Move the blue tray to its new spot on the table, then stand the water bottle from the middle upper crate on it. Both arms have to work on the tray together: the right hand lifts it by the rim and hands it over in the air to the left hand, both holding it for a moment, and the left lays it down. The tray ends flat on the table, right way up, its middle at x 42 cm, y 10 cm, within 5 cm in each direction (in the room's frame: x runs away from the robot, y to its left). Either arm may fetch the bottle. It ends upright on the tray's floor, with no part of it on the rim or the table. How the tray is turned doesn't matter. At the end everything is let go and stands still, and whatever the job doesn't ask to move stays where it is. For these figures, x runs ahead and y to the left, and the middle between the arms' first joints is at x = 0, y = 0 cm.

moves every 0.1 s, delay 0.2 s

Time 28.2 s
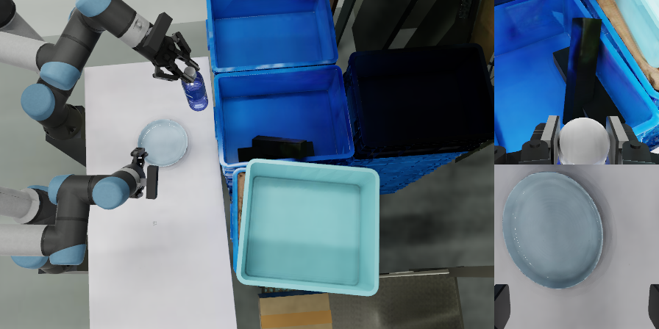C575 R424808333504589545491545411085 L470743378566570474464500407029

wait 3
L498504498
L492514494501502501490
L484529489500503500490
L474544485500505500490
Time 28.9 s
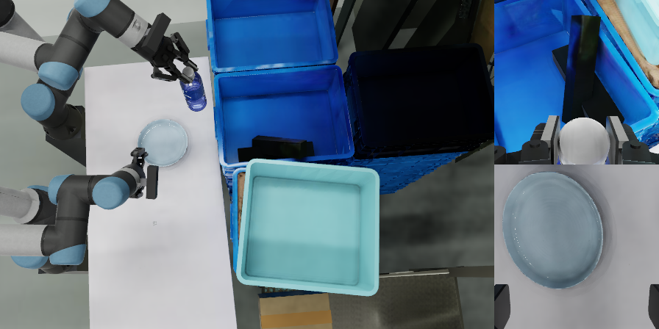C575 R424808333504589545491545411085 L469745378566571474464500407029

L466557483500506499490
L458566483500507500490
L453573485500507500490
L449576488500507500490
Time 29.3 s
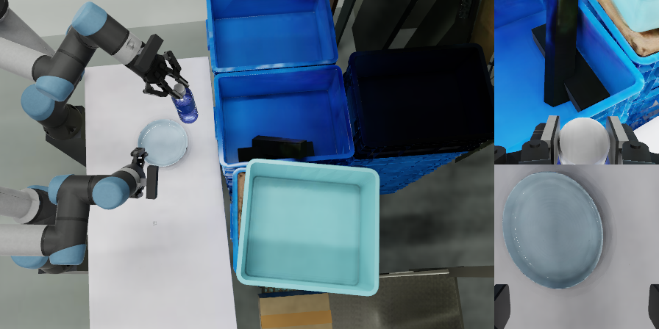C575 R424808333504589545491545411085 L459762372564571471458500409029

L449575492500507499490
L451571495500507499490
L457561498499506500490
L466548500500505500490
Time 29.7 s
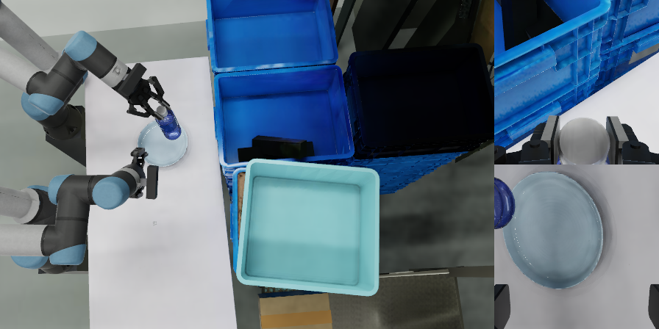C575 R424808333504589545491545411085 L441789369561571465450501413029

L479529501
L490513500
L498502500
hold
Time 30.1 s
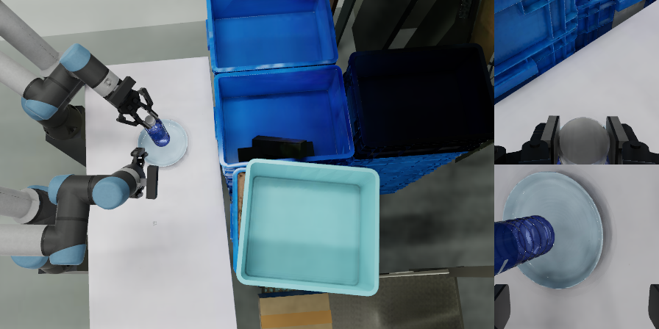C575 R424808333504589545491545411085 L430805369559571462446501416029

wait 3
L500503500
L500507500
L500511500
L500512499
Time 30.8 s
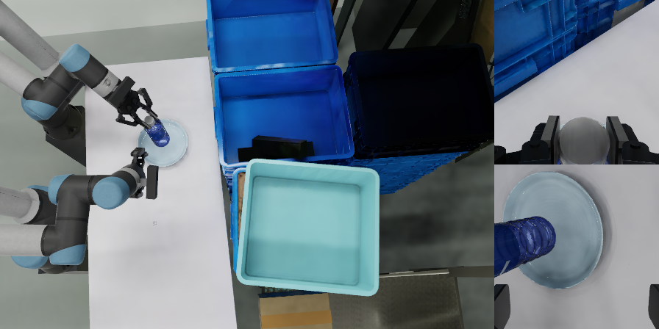C575 R424808333504589545491545411085 L430806369559571462446501416029

L500511500
L500510500
L501508500
L500507500
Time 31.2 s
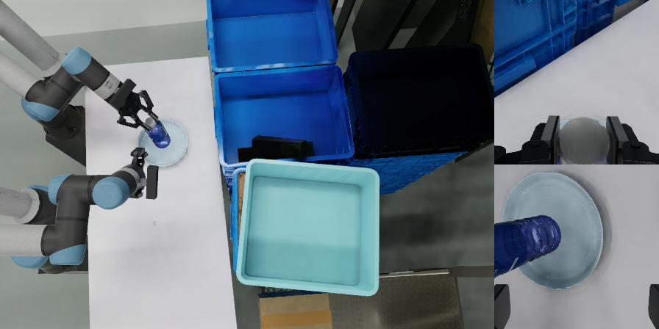C575 R424808333504589545491545411085 L430810369560571462446501416029

L500505500500500500540
L500505500500500500540
L500504500500500501540
L500504500500500501540
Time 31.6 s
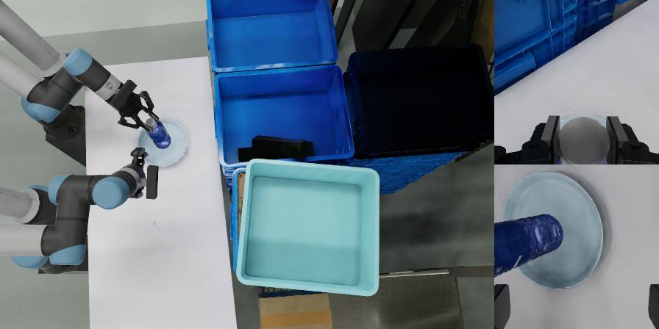C575 R424808333504589545491545411085 L430811368560570462446501416037

L500502500500500501536
L500502500500500500525
L497498502500500501513
L494495504
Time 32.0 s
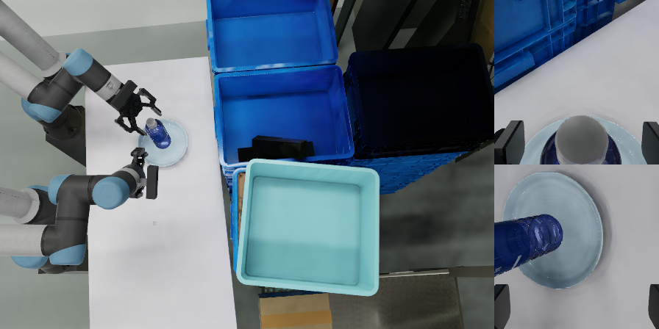C575 R424808333504589545491545411085 L430811368560570461446500416078

L492491505
L493490505
L493489505
L494488504
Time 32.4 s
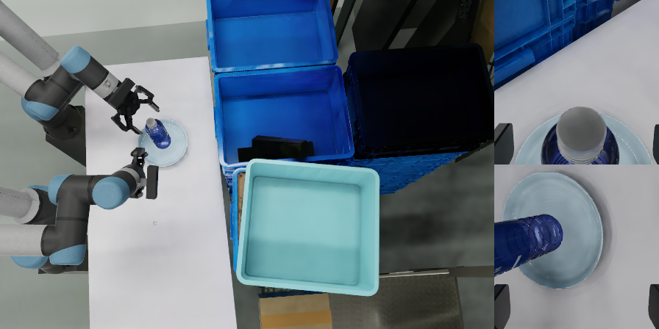C575 R424808333504589545491545411085 L427809370559571461445500416085

L495487503
L496486503
L497486502
L498485501
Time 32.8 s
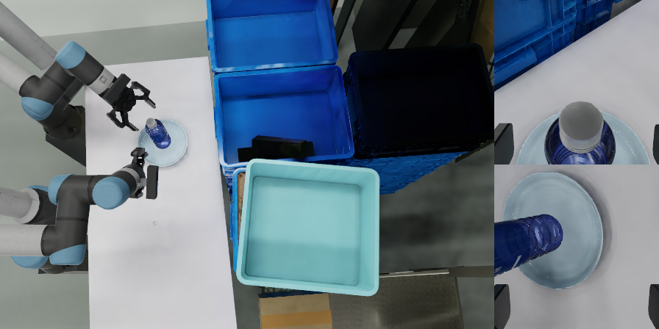C575 R424808333504589545491545411085 L425805371559571461446500416085

L499485501
L499485501
L499490501
L499495500
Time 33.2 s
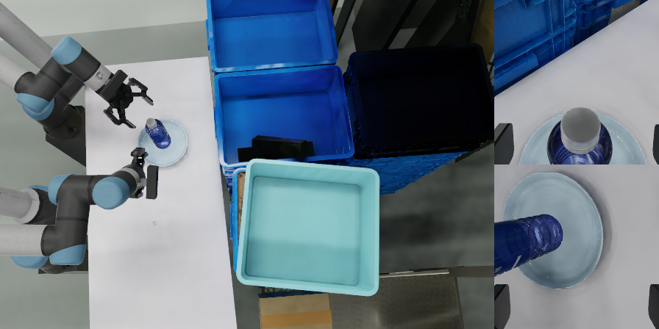C575 R424808333504589545491545411085 L425801372559571461446500416085

hold
hold
hold
hold
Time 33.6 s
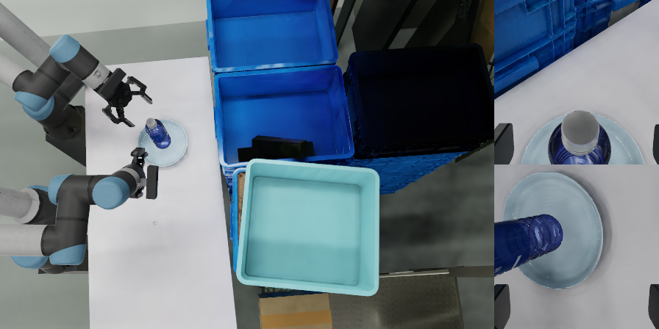C575 R424808333504589545491545411085 L424800372559571461446500416085

hold
hold
hold
hold
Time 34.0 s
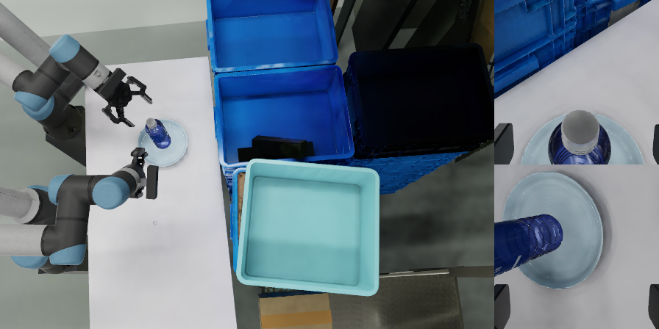C575 R424808333504589545491545411085 L424800372559571461446500416085

hold
hold
hold
hold
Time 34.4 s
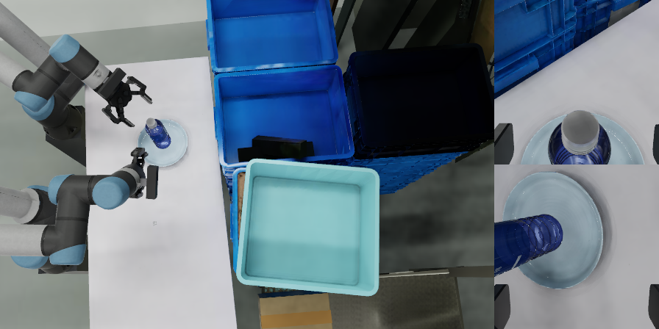C575 R424808333504589545491545411085 L424800372559571461446500416085

hold
hold
hold
hold
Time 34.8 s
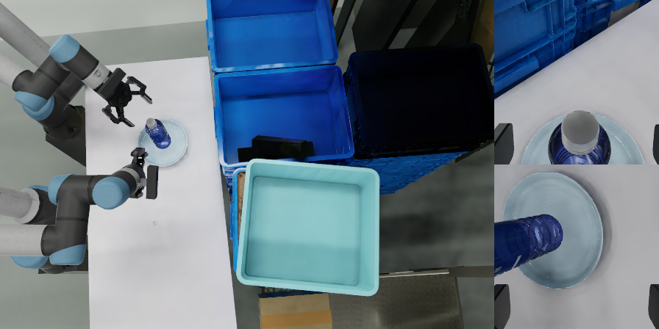C575 R424808333504589545491545411085 L424800372559571461446500416085

done
